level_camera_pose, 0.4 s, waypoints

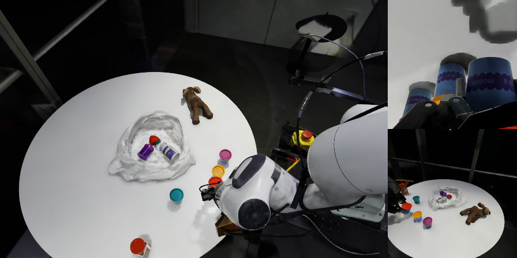R 80 787 327, -14 84 52, -97 0 -26, 46. Camera 860, 0 80 60, 100 0 0
R520697332486584552403500474046

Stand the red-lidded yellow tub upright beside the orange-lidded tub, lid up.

R516704333487579560402501478006
